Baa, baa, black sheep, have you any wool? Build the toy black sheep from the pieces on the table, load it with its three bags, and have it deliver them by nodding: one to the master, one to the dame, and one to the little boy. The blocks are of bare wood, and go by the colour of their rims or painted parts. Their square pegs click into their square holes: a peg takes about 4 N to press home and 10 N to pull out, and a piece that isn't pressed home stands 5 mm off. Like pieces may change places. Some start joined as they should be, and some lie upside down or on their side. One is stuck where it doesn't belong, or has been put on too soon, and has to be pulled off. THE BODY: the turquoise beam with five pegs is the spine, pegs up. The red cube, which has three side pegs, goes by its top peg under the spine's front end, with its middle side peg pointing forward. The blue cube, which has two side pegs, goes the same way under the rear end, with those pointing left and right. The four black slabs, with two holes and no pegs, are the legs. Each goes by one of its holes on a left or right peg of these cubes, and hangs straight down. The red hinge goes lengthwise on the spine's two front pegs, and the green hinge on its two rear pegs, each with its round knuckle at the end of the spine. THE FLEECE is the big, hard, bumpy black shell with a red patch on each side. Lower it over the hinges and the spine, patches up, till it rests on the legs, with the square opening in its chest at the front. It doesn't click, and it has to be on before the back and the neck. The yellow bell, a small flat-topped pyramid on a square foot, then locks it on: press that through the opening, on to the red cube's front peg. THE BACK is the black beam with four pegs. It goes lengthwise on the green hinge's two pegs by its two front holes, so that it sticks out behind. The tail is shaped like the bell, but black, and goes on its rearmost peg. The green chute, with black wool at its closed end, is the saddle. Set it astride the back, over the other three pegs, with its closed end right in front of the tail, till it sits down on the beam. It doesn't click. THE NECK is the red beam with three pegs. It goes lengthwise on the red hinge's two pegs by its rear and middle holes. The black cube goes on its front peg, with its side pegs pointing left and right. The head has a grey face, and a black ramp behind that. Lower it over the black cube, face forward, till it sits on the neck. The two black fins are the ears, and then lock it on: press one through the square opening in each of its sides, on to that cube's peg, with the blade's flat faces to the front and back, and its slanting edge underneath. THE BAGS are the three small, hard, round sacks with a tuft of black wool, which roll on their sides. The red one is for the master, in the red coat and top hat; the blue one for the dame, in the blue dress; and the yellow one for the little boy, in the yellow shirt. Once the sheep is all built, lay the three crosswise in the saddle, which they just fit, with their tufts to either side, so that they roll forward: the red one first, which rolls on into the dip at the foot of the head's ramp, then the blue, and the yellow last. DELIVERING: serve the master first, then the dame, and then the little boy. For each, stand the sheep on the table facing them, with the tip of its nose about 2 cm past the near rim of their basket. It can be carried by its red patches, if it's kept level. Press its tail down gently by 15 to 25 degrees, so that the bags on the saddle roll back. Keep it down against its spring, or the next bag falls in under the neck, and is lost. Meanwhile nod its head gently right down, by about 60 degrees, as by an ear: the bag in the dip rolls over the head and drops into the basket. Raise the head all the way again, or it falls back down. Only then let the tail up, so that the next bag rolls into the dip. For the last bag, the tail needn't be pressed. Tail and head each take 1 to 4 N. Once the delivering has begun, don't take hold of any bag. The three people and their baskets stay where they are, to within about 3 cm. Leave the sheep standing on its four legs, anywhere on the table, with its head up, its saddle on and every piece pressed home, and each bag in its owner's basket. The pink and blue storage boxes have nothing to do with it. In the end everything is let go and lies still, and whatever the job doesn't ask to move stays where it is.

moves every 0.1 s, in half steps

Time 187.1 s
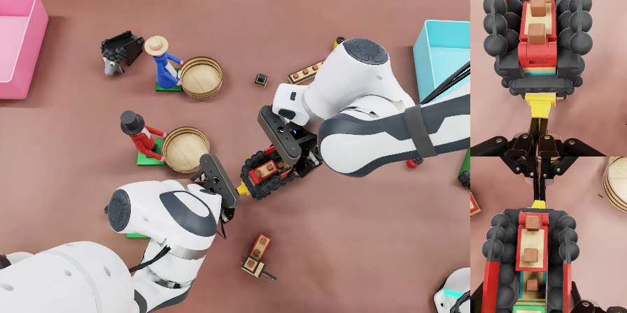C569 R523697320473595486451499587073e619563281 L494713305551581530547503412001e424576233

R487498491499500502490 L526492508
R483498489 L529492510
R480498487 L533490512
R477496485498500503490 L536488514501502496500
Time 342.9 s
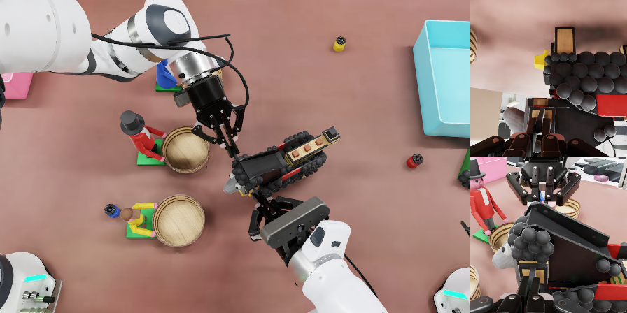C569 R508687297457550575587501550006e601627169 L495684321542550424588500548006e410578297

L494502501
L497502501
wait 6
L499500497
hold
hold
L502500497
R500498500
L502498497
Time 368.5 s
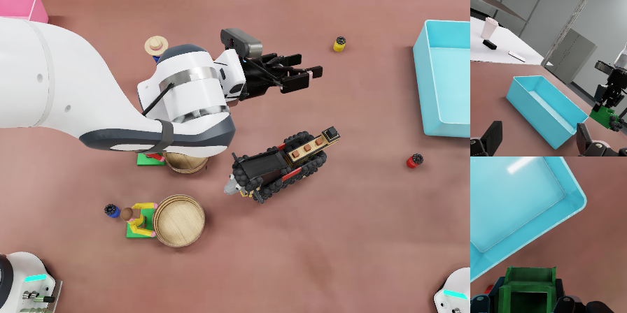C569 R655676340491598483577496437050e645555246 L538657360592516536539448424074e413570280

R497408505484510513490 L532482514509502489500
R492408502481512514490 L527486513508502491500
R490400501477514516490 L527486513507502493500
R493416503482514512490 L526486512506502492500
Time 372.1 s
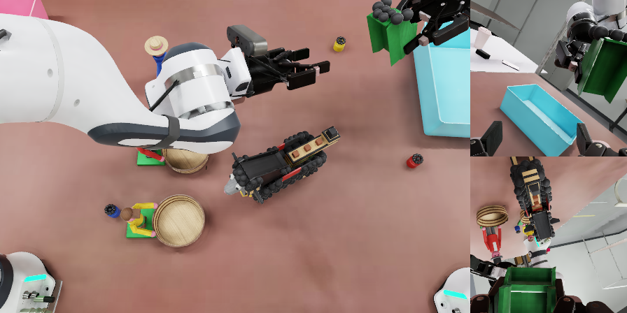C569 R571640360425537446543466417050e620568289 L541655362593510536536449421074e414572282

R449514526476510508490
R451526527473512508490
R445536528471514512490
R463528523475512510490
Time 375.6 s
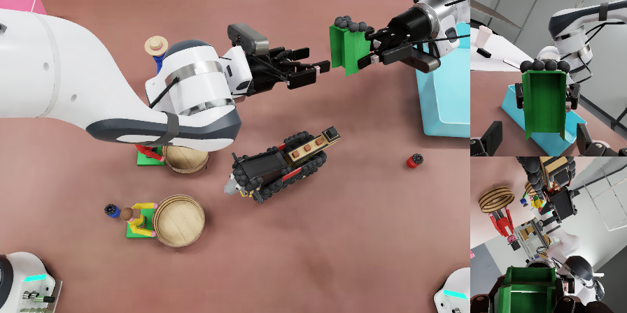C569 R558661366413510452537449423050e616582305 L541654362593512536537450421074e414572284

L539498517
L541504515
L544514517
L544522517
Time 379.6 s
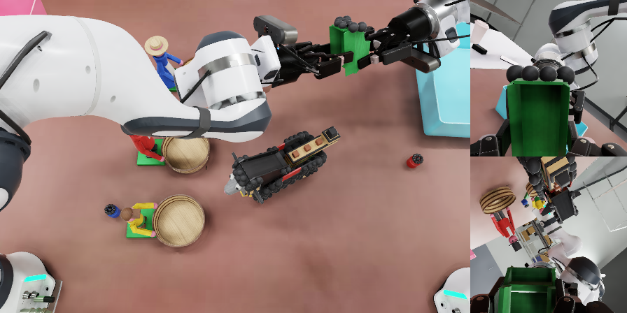C569 R558661366413510452537449422050e616582305 L554656367593513534536448422055e421581287

R498498499500500500514
R498498499500500500514
R498498499500500500514
R500500500500500500511
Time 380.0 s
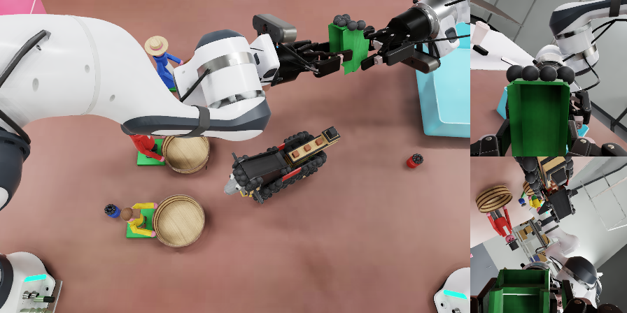C569 R558660365413509451538449423064e616582305 L553655368593513535537449422055e421581287

R501506506 L502500494
R503506507 L502504494
R504506508 L500504493
R504506508 L502504494
R503506507 L502502494
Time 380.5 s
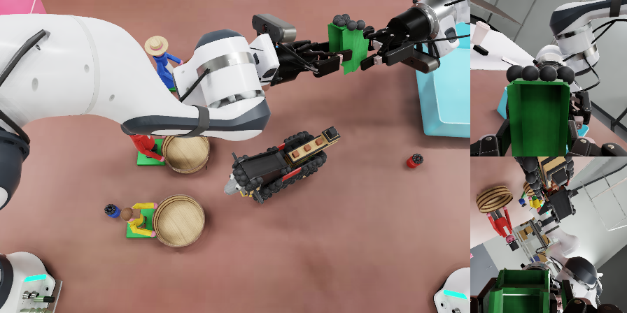C569 R558660365413510451538449423064e616582305 L553656368593514535537449422055e421581287

R503504507 L502500494
R502504504 L503498495
R513500509 L503498495
R526498515 L502498497
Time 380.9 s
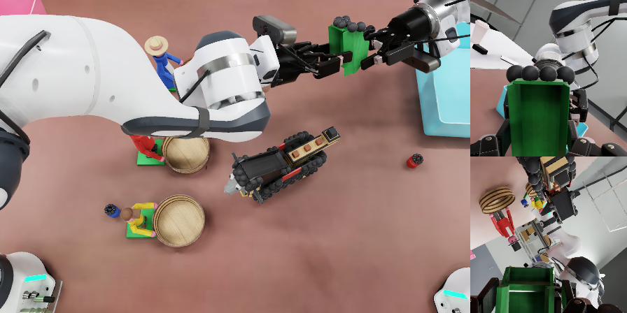C569 R558661366413510452537449422064e616582305 L554656367593513534536448422055e421581287

R551494529
R572490540
R560490533
R553496528498494499500
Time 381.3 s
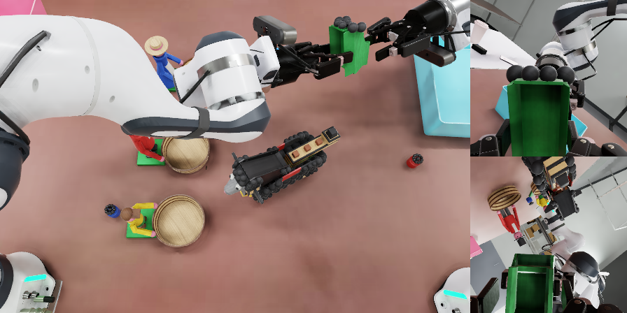C569 R567659371411511455534450420064e620583306 L554656367593513534536448422055e421580287

R542502523498492499500
R524508514497490498500 L496500495501500506490
R513508509496490499500 L492500490501502510490
R507510504496492499500 L486504474496504524490
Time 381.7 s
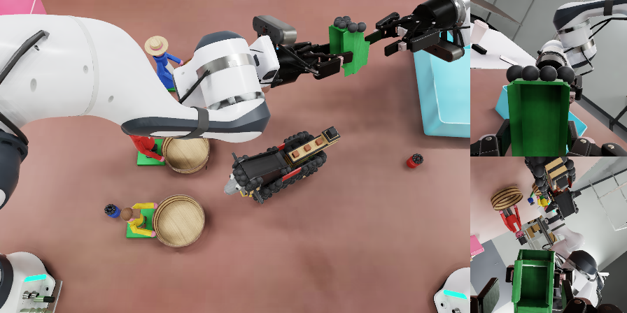C569 R571658373411511455534451420064e621584307 L553656366593515534536449422055e420580287

R503510502496492499500 L482508459495506537490
R503508502496492499500 L477506448492508545490
R503506502496492499500 L475502443491510549490
R503506502497494498500 L474502445493508550490
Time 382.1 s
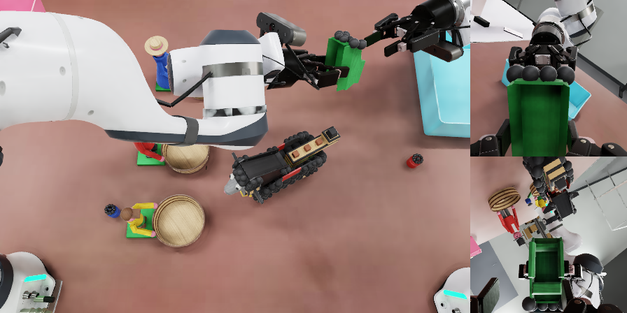C569 R571659373412510453536450421064e621585308 L550657357589537527542455421055e418576284

R503506502 L475506455492506545490
R503502502 L478506471494502534490
L476510482495502530490
L477512487497500527490
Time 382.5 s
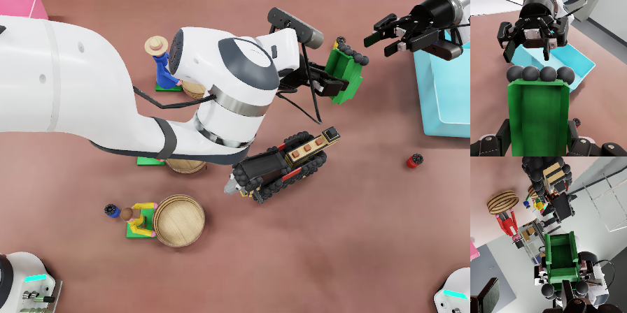C569 R571660373413511452537449422064e621587310 L548657350581554521546462420055e416573282

L475510483497500527490
L475504483496498524490
L471500468496500531490
R498498496 L468498457495504540490
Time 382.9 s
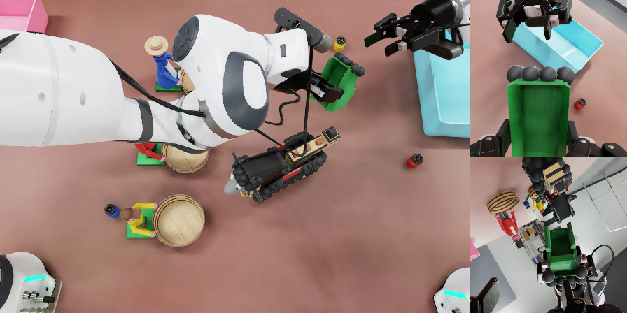C569 R571660373413511452537449422064e621587310 L545659347573566517549467420055e415571278

R498498496 L465498448493506546490
R498498496 L463494447494506549490
R499498497 L465492448494506549490
R499498497 L471494450495508547490
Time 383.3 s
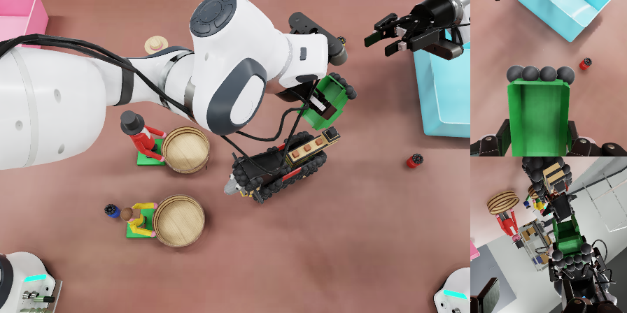C569 R571660373413511452537449422064e621587310 L539661337553584509553476418055e414567270

R499498497 L479496452495508547490
R499498497 L487498455498508547490
R499498497 L495502461498510547490
R499498497 L502508465501510546490
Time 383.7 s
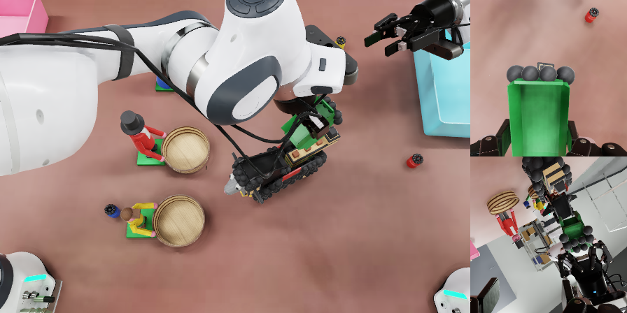C569 R571660373413511452537449422064e621587310 L531662326530595501552484416055e415567267

L514524483501510546490
R499498497 L524538499503510543490
L534538513507508533490e584578522
L541540522510506525490e576576524
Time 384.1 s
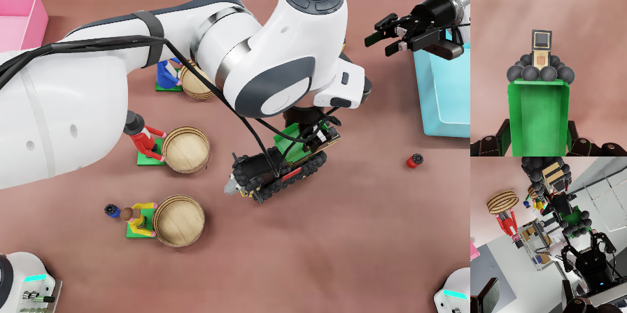C569 R571659373413511452537449422064e621587309 L528666322508600496550492414055e421572268

L541534525508504517490
L538526523506502513490
L535520523505502511490
L533514519506502509490
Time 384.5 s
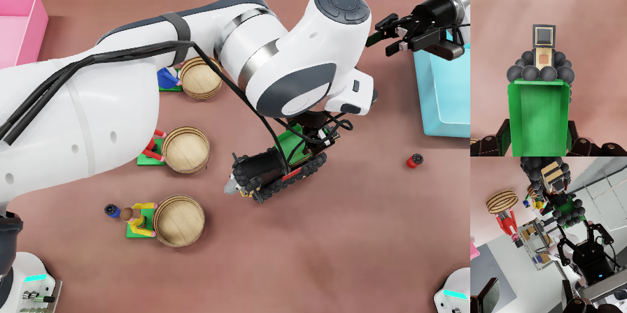C569 R571659373413510452537449422064e621586309 L529670323500600495549496413055e427578270

L535514516507502504490
L533516515509502501490
L532516514507500500490
L530510513508500498490
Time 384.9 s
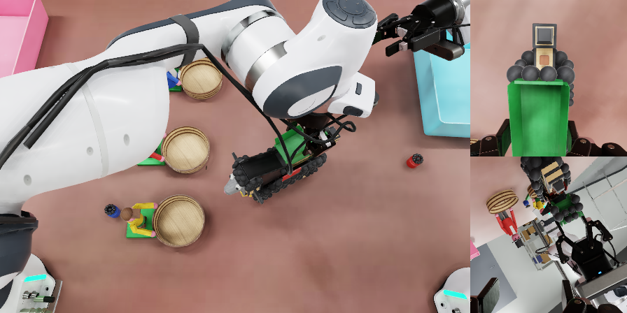C569 R571659373413510452537449422064e621586309 L529673323498600495549497413055e429581271

L532506514508500498490
L532502514508500498490
L532502514508500498490
L532502514508500498490
L530502513507500497490
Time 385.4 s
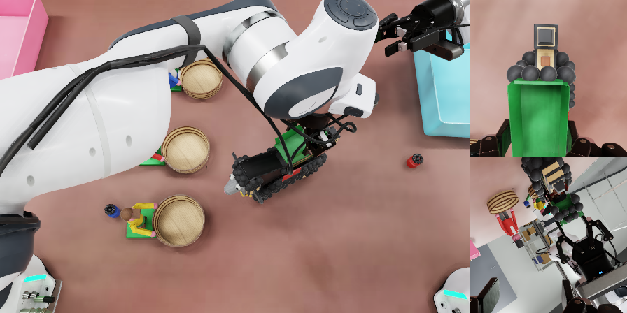C569 R571659373413511452536449422064e621586309 L530673324497600496549498413055e429581271

L529502510507500497490
L525500509
L519496508
L511494505
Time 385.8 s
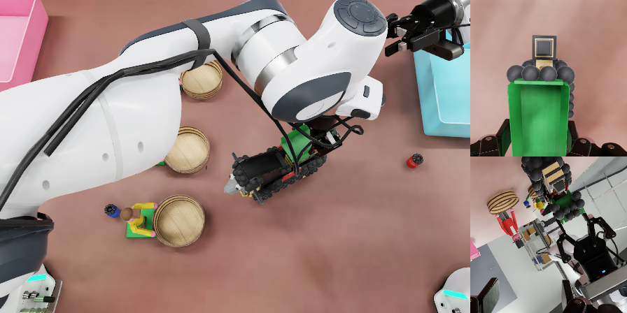C569 R571659373413511452536449422064e621586309 L533674325498600499549500413055e431584271

L503494502
L499496502
hold
L497500498
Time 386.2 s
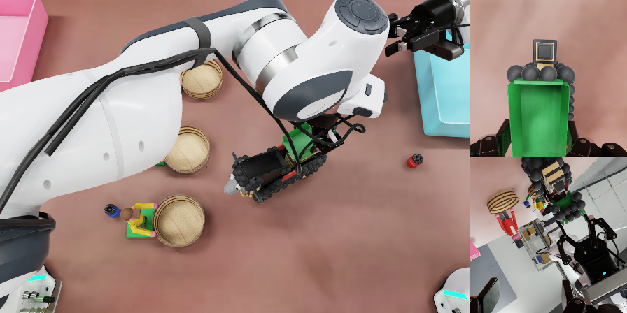C569 R571659373413511452536449422064e621586309 L534673325498600499549500413055e431584271

L497500498
L498500496
L496500495
L496500495
L496500495
L495500497
L495498497
L495498497
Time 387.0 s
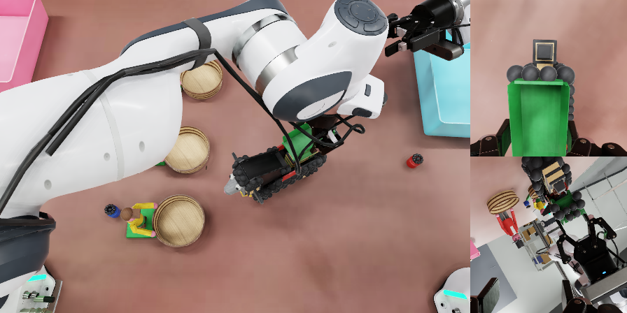C569 R571659373413511452537449422064e621586309 L534674325499600499549500413055e431584271

L497496498
L497496498
L499496497
hold
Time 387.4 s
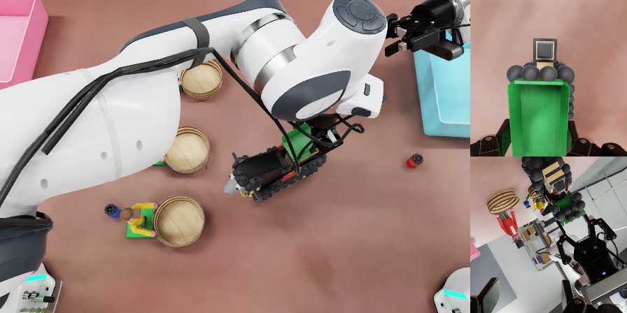C569 R571659373413511452537449422064e621586309 L533673325499600499549499413055e431583271

hold
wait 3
L500506500
L502510501
L502514501501502503490
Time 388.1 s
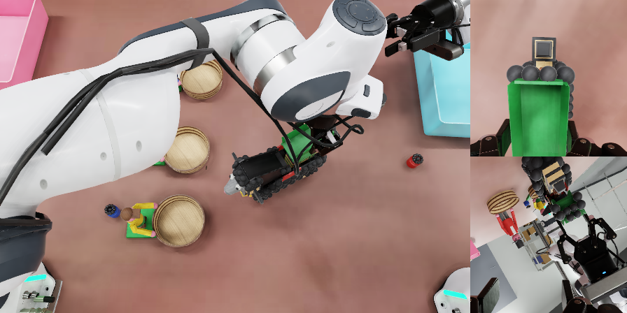C569 R571659373413511452537449422064e621586309 L533674324498600498549499413055e431583271

L503516502
L505520503
L507524504
L506528506
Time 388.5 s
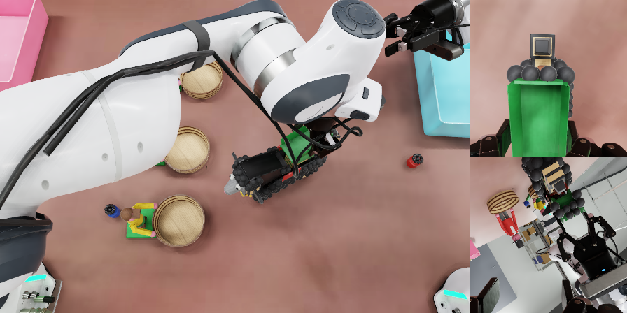C569 R571659373413511452537449422064e621586309 L533675324498600498549499413055e431583271

L507528507
L509524508
L509520508
L509514508
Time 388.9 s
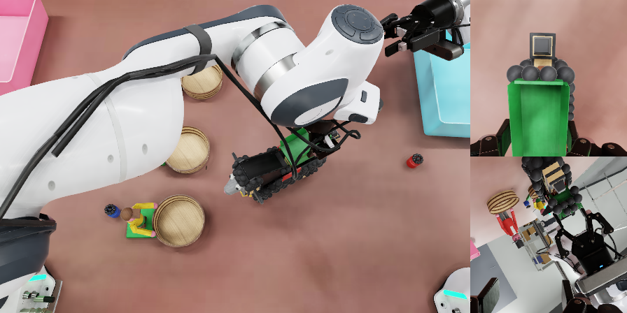C569 R571659373413511452537449422064e621586309 L533677324497600498549500413055e431584271

L510512507
L508510506
L508510506
L507510507
L507508507
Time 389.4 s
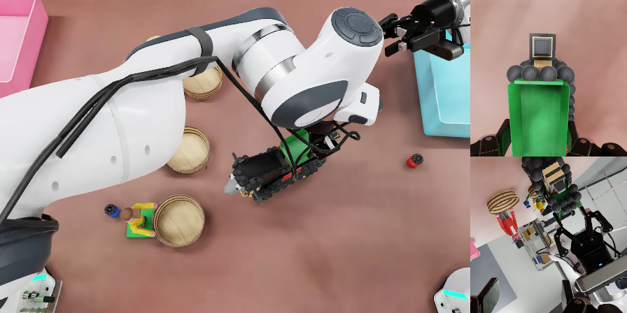C569 R571659373413511452537449422064e621586309 L533678324497600498549500413055e432585271

L507502504
L507498504
L504496505
L501496503
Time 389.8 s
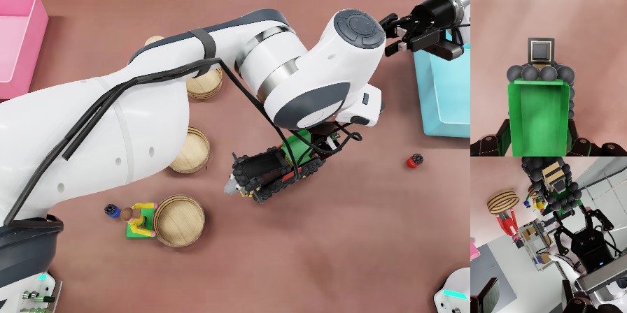C569 R571659373413511452537449422064e621586309 L534679324498600499549500413055e432585271

L498498503
L496498502
L496500502
L494500501
